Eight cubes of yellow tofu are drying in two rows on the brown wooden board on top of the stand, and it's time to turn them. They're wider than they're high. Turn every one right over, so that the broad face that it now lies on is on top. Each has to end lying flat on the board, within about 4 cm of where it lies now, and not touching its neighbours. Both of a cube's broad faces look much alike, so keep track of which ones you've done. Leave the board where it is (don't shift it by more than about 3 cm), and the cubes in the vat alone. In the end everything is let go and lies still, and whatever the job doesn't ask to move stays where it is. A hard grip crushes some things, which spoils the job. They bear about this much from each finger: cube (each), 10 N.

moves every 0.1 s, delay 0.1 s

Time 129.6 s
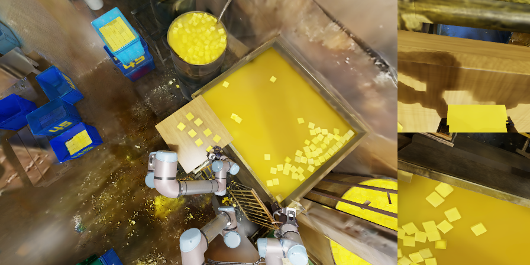C581 R628754183528587540419499559087 L524835274449570550430500429048

L502488499480500480500
L502490499478500477500
L502491498476500475500
L502493498476500475500
L503495498475500474500
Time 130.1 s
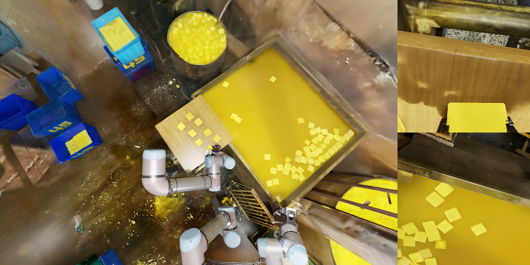C581 R628754183528587540419499559087 L524833274466588532430499428048

L503496498475500474500
L503497498475500474500
L503498498476501474500
L503499498476501474500
L503500498476501474500
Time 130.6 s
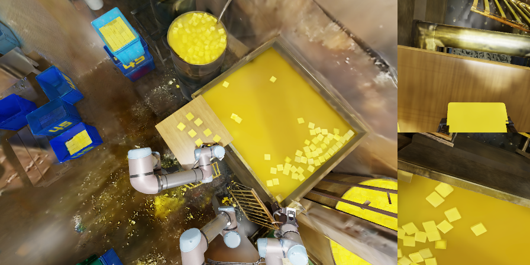C581 R628754183528587540419499559087 L525833273491599507430499428048

L503500498476500474500
L503501498476500474500
L503501498476500474500
L502500499482500479500
L501501499483500482500
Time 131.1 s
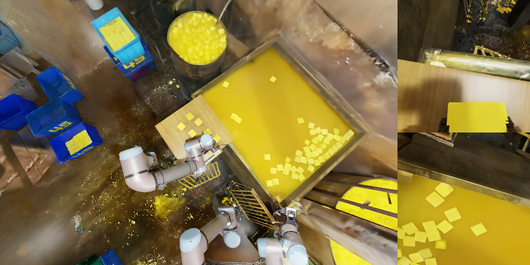C581 R628754183528587540419499559087 L526833272517597482430499428048

L501501499485500484500
L501502499485500484500
L501502499488500487500
L501502500489500488500
L501502500490500489500
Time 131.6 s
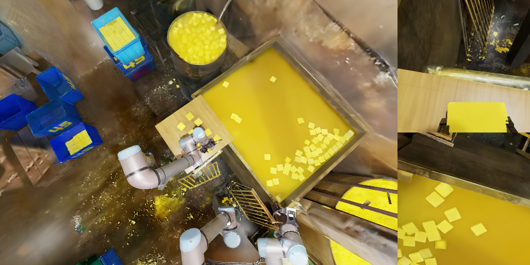C581 R628754183528587540419499559087 L526834272532589468430499428048

L500502500490500489500
L500502499490500489500
L500502499491500490500
L500502499492500491500
L500502499492500491500
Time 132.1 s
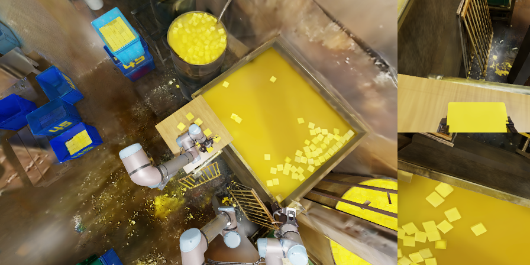C581 R628754183528587540419499559087 L526835272541582459430499428048

L501502500492500492500
L501502500493500492500
L500502500494500493500
L500501500495500494500
L500501500497500496500
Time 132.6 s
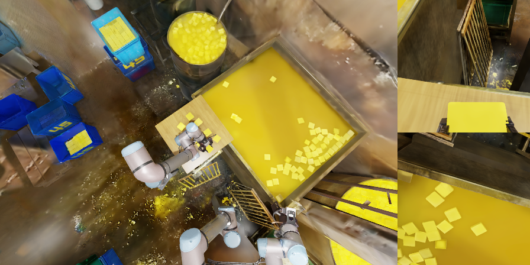C581 R628754183528587540419499559087 L526836272547575453430499428048

hold
hold
hold
hold
hold
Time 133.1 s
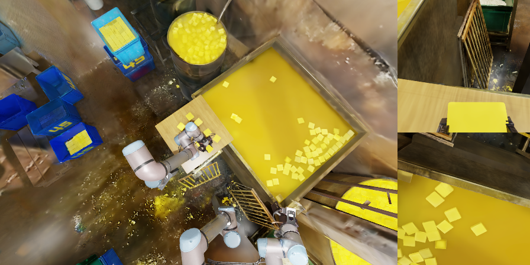C581 R628754183528587540419499559087 L526836272549573452430500428048

L500499500502500502518
L500500500504500504518
L498499502510500511518
L497498502516501516518
L496496505520501520512
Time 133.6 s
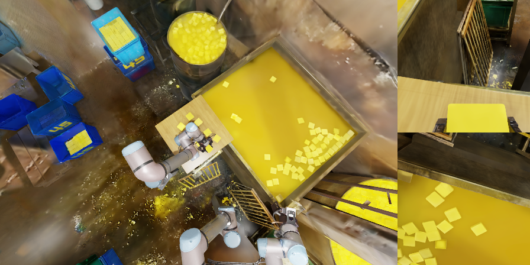C581 R628754183528587540419499559087 L526837272545578456430499428066

L494494507523501523500
L490491510524500524500
L488488513525500524500
L484484517525501523500
L481481520525502523500
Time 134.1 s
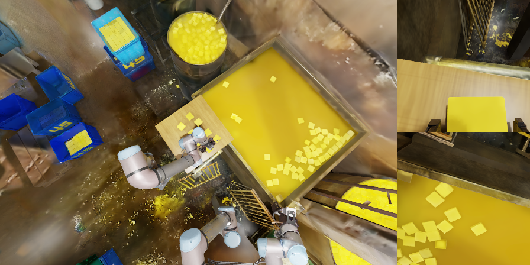C581 R628754183528587540419499559087 L523835274523594477430499429066

L477478522525503522500
L473475523525504522500
L469474522525505521500
L467473521525505521500
L467474519525505521500
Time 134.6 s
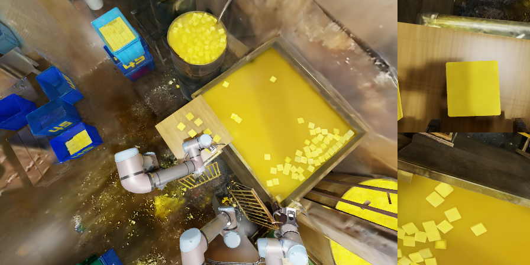C581 R628754183528587540419499559087 L515829281499600502427501431066

L467475518525505521500
L471477516525505522500
L474479515525505522500
L479482512525506522500
L483484510525506521500
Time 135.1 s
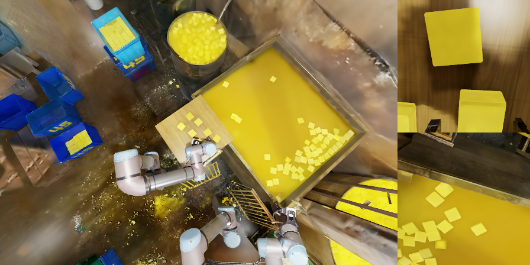C581 R628754183528587540419499559087 L506823286477593528424501435066

L488487508523505519500
L491490506520504517500
L495493504514503512500
L497496502509502508500
L499498501505501504500
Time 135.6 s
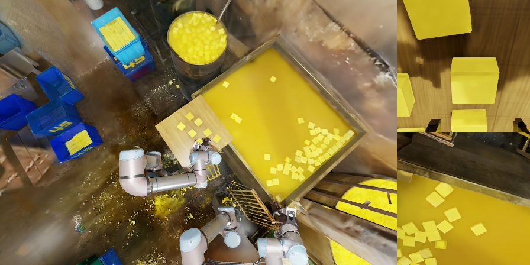C581 R628754183528587540419499559087 L502819288464581547421500439066

L500499501503501502500
hold
hold
hold
hold
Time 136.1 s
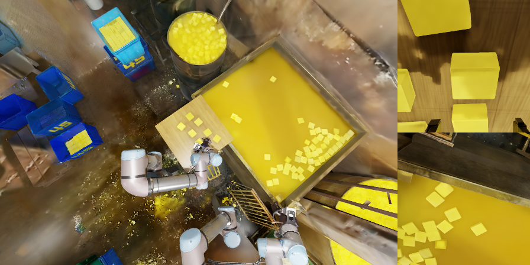C581 R628754183528587540419499559087 L502819288463579549420500439066

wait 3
L500504500501500501500
L499508500503500503500
L499512501505500504500
L499515501506500505500
L498517501507500505500
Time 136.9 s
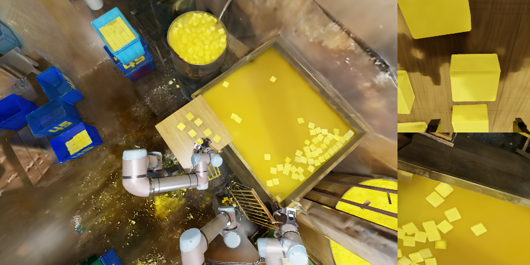C581 R628754183528587540419499559087 L502821288461576551420500439066

L498518501507500505500
L498519501508500505500
L499519501508500506500
L499519501506500504500
L499519501504500503500
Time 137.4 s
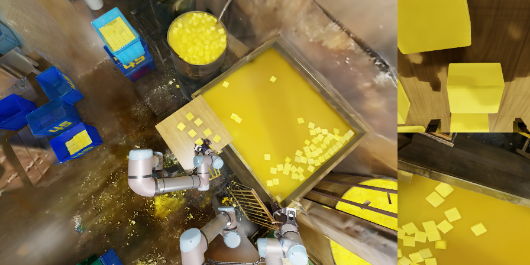C581 R628754183528587540419499559087 L502827289457570557420500439066

L500519501
L500520500
L500520500
L500519500
L500515500
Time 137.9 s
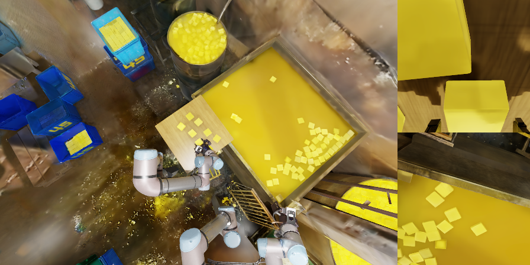C581 R628754183528587540419499559087 L501832289456568558420500439066

L500512500
L500510500
L500507500500500500483
L501505500501500501483
L501502500500500500483
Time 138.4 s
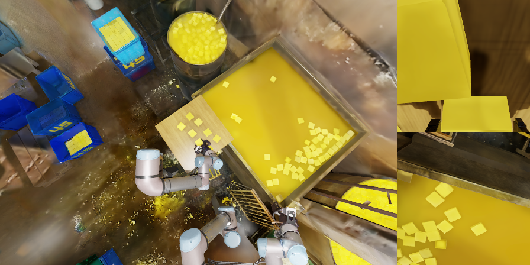C581 R628754183528587540419499559087 L501836289455568558420500439066

hold
L501496500494500495489
L501492500488500491500
L501490499482500486500
L501488499477500482500
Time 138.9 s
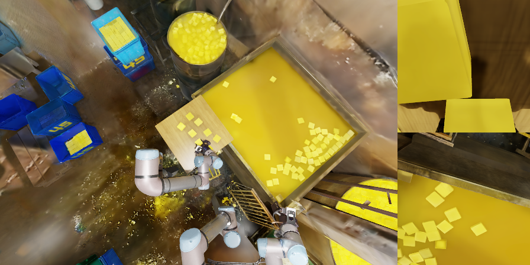C581 R628754183528587540419499559087 L501835289458573554420499439049

L501489499474500480500
L502491499473500479500
L502493499472500478500
L502494498472500478500
L503496498472500478500
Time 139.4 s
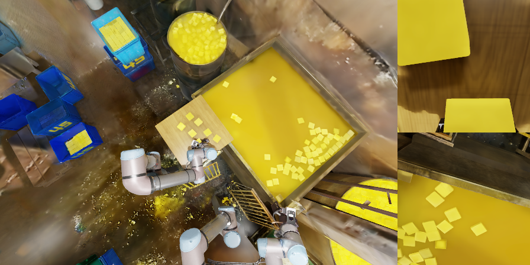C581 R628754183528587540419499559087 L502833288475592531421499439049

L503496498473500478500
L503497498473500478500
L503498499473500478500
L503499499472500477500
L502499499472500477500
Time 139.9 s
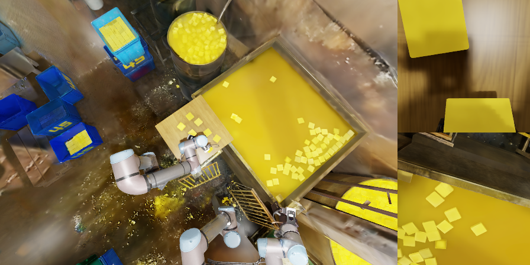C581 R628754183528587540419499559087 L502833287497600502421499439049

L502500499472500477500
L502500499472500478500
L502501499473500478500
L503500500474500479500
L503500501479500483500
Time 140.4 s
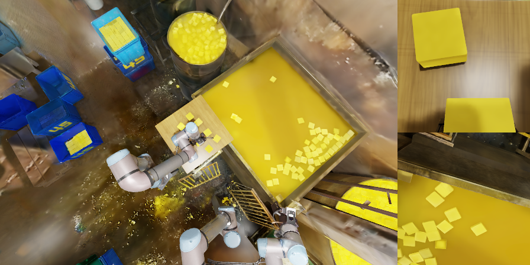C581 R628754183528587540419499559087 L502834286519594473420499440049

L503500501481499484500
L502500501483499486500
L502501500483499486500
L502500501487500489500
L501501501487500490500
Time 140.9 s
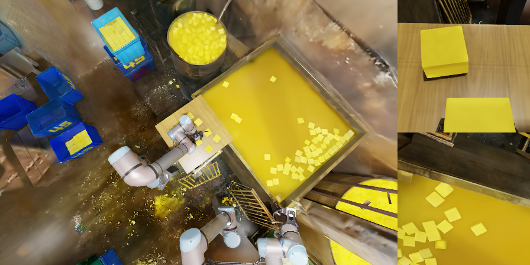C581 R628754183528587540419499559087 L503834286533583456420499440049

L501501501488500491500
L501501501488500490500
L501501501491500492500
L501500501494499495500
L501500501497499497500
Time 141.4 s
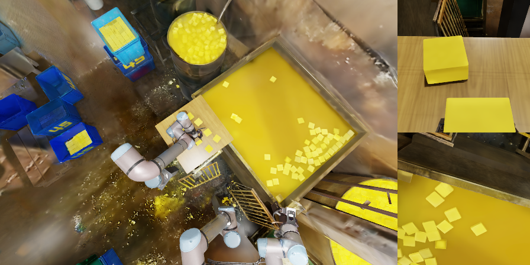C581 R628754183528587540419499559087 L503835286540574446420500440049

hold
hold
hold
hold
hold
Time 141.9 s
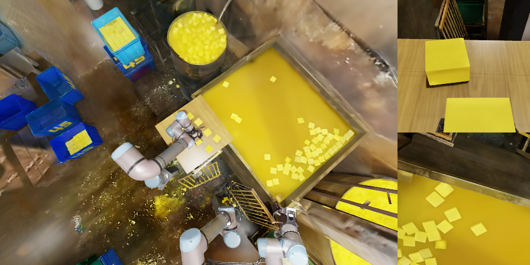C581 R628754183528587540419499559087 L503835286541573446421500439049

hold
L499500500503500502517
L499500500506500505517
L499501500513501510517
L500501500519501514517
L500501500524501518511
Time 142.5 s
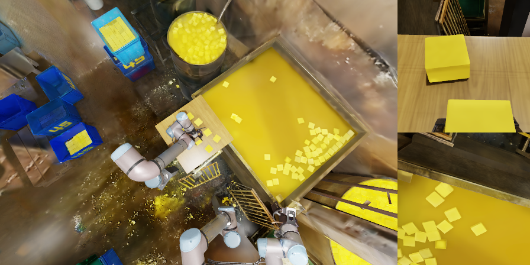C581 R628754183528587540419499559087 L503835286537579451421500439067

L500501501526500520500
L500500502528500520500
L499500502528500521500
L499499502529500521500
L499499502529500521500
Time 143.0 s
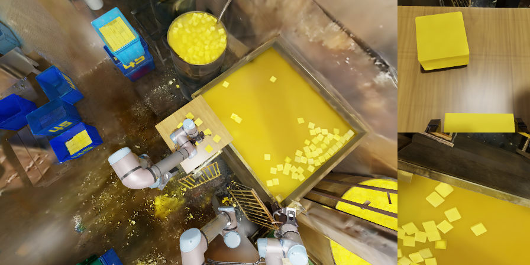C581 R628754183528587540419499559087 L503836286518595475420499439066

L499499502529500521500
L499499502529500521500
L500499502529500521500
L500498502529501521500
L500498502529501521500
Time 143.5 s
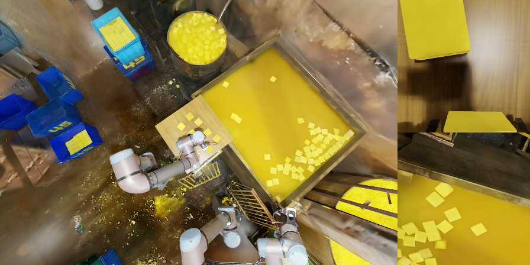C581 R628754183528587540419499559087 L503836287495600504421499439066

L500497502529501521500
L500497502529501521500
L501497502529501521500
L501497502529501521500
L501497501529501521500
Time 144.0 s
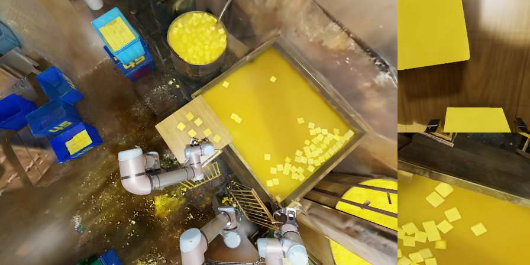C581 R628754183528587540419499559087 L502836288473591533421499439066

L501496501529501521500
L501496501529501521500
L502496501523501516483
L502497501516501511483
L503497500509501506483
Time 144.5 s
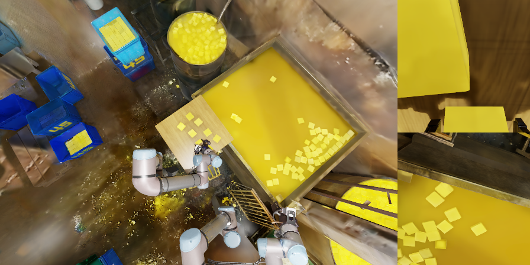C581 R628754183528587540419499559087 L502836288457571555421499439066

L502497500504501503490
L502495499496501497489
L502492499489501491500
L502490498482500486500
L501489499477500482500
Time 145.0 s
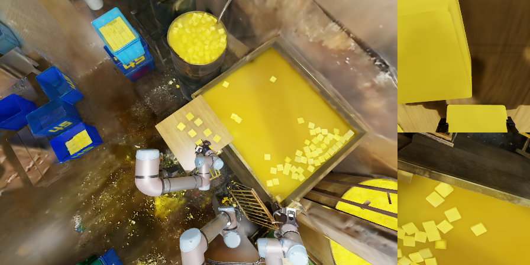C581 R628754183528587540419499559087 L502834288458572555420500439050

L501491498474500480500
L502492498472500478500
L502494498472500478500
L503495498471501477500
L503497498471501477500
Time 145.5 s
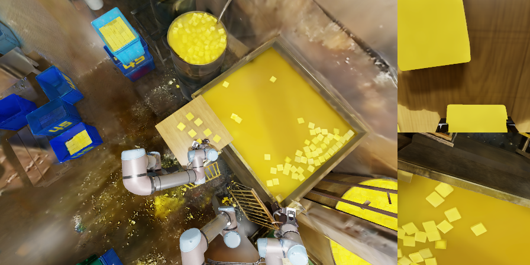C581 R628754183528587540419499559087 L502833287474591531421499439050

L503497498471501477500
L503498498472501477500
L503498498472500476500
L503499498472500476500
L503500498472500476500
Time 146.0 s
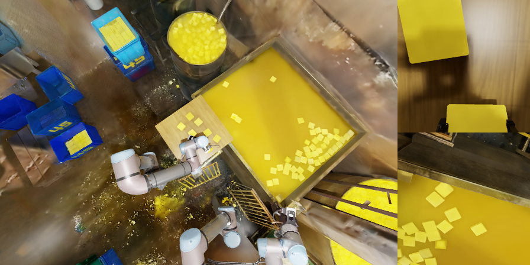C581 R628754183528587540419499559087 L503833286496600502421498439050

L503501499472500476500
L503502499472501477500
L503500500479501482500
L503500500481501483500
L504499501484500484500
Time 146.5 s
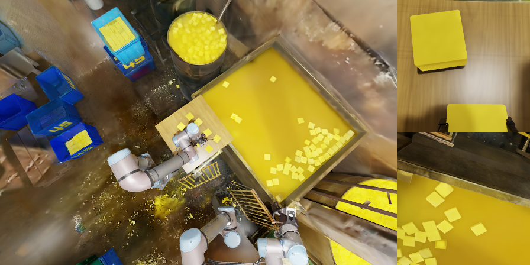C581 R628754183528587540419499559087 L503834285516595475421497439050

L503499500484500485500
L503499501487500487500
L502499501488500488500
L502499501489500489500
L502499501489500489500
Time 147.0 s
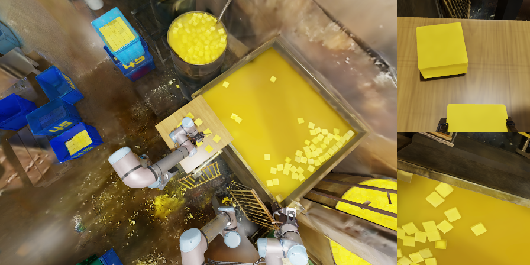C581 R628754183528587540419499559087 L504835285527588461421498439050

L502500501489500489500
L502500501490500490500
L502500501491500490500
L502500501491500491500
L502500501492500491500
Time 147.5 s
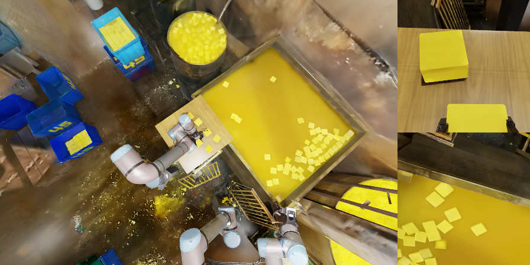C581 R628754183528587540419499559087 L504836285535580452421498439050

L501500501492500491500
L501499501493500492500
L501498502495500494500
L501498502497500495500
L501498502499500497500
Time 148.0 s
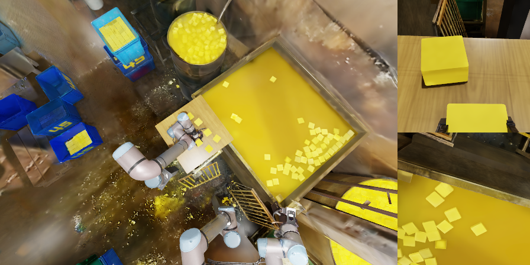C581 R628754183528587540419499559087 L504837284539574445421498439050

L501497502
L500497502
L500497502
L500497502
L500497502
L501497502
L501498501
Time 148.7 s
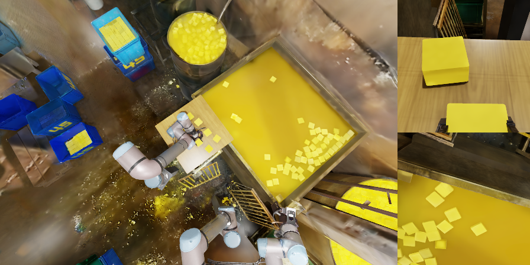C581 R628754183528587540419499559087 L504837285540573445421498439050

hold
hold
hold
hold
hold
L499501499502500502517
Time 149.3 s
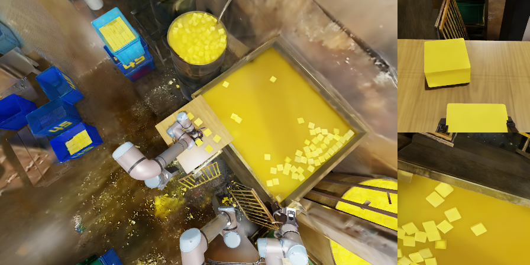C581 R628754183528587540419499559087 L504836285541573446421500439050

L499501500505500504517
L498500501512500509516
L498499503518500513516
L496498506522500516510
L495496508525500519500
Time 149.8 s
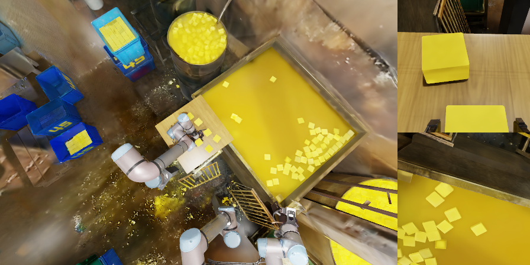C581 R628754183528587540419499559087 L504836285535582454421499439066

L492493512527500520500
L490490515528500520500
L487486518528500521500
L484483521528500521500
L482480525527499521500
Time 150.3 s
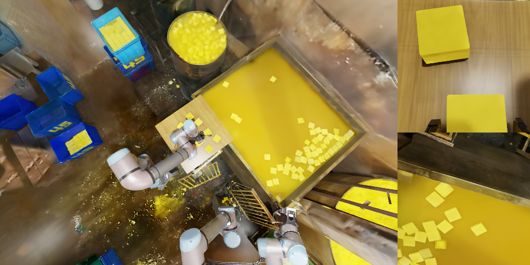C581 R628754183528587540419499559087 L501834289515597479421499439066

L481477529527499520500
L479476531526498520500
L479475532526498520500
L479476531525497520500
L480477530525497521500
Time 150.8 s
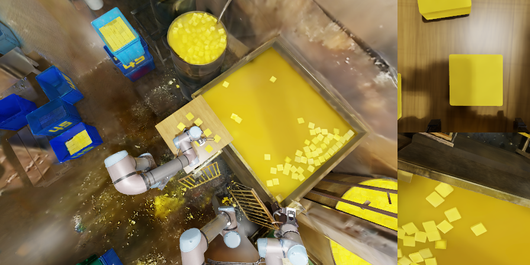C581 R628754183528587540419499559087 L494827298493600507422499438066

L482479527525497521500
L484481525525497521500
L487484521525497520500
L489486517525497520500
L492490513523498518500
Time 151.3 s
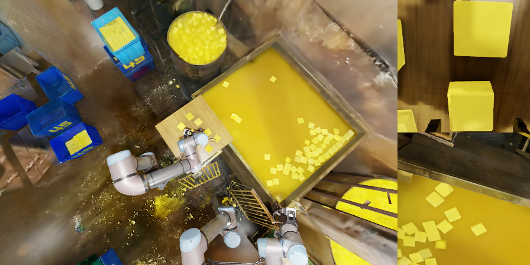C581 R628754183528587540419499559087 L489822305472591531425499434066

L494492510520498516500
L497494507514499512500
L499496504509499508500
L500498502505500505500
L500499501503500502500
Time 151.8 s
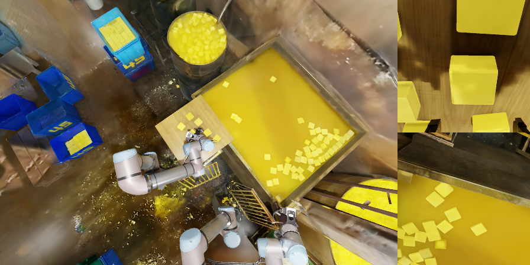C581 R628754183528587540419499559087 L488820307459580545426500433066

hold
hold
hold
hold
hold
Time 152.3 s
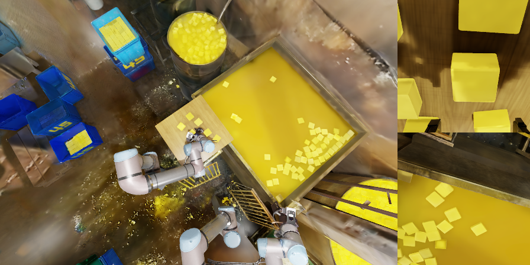C581 R628754183528587540419499559087 L488820308459579546426500433066

hold
L499505500501500502500
L499508501503500503500
L499512501504500505500
L499515502506500505500
L499516502506500506500
L499517502507500506500
L499517501507500506500
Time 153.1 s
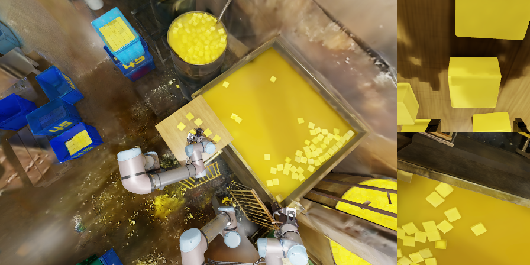C581 R628754183528587540419499559087 L487824308455574550426500433066

L499517501507500506500
L500518501505500505500
L500518501504500503500
L500518500
L501518500
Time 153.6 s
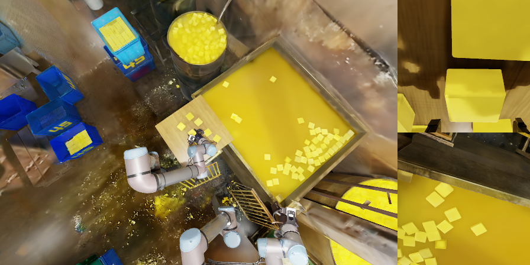C581 R628754183528587540419499559087 L487829308451568554426500433066

L501518500
L501518500
L501514500
L501512500
L501510500
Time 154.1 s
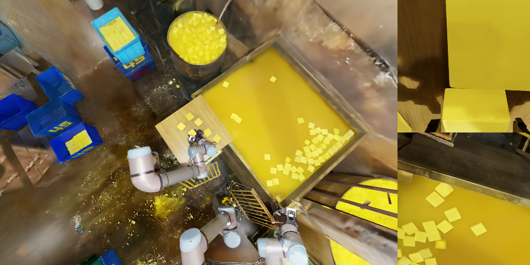C581 R628754183528587540419499559087 L487834308451568554426500433066

L500507500500500500482
L500504500501500501482
L500502501500500500482
L501500501
L501496500494500495489
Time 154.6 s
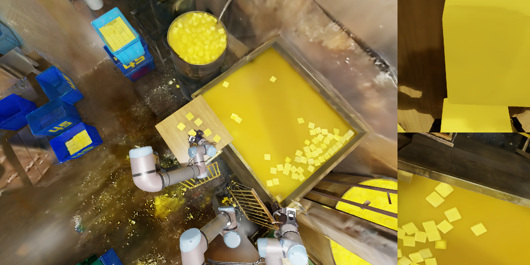C581 R628754183528587540419499559087 L487836308451568555426500433049

L501492500489500490500
L501489499483499484500
L502487499479499480500
L502488499476499478500
L503490499475500476500
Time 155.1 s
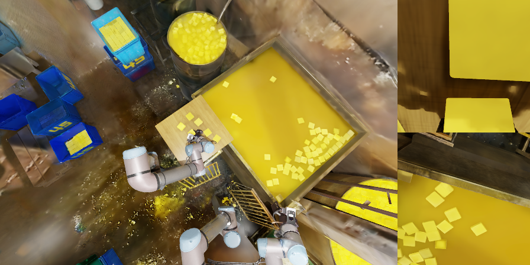C581 R628754183528587540419499559087 L487834308458579545426499433049

L504491499474500475500
L504492499475500475500
L504494499475500475500
L504494499475500475500
L504495500475500475500
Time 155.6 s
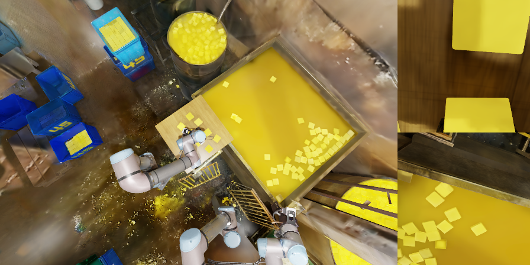C581 R628754183528587540419499559087 L487833307482597518426499433049

L505496500474500475500
L505497500474500475500
L504498500474500475500
L504499500474500475500
L504499500475500475500
